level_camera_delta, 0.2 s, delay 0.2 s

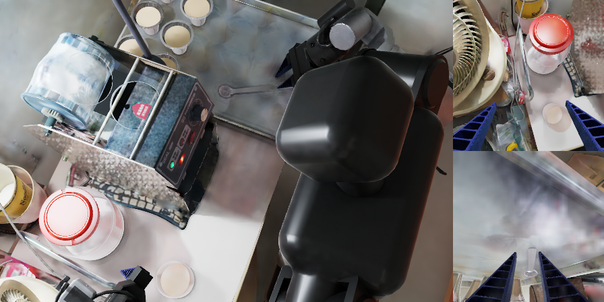R 153 1195 586, -48 88 -7, 15 0 -99, 35. L -229 907 -1, -49 80 35, 58 0 81, 103. Camera 1221, 0 95 30, 100 0 0

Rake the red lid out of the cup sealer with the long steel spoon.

R493503496500500500499
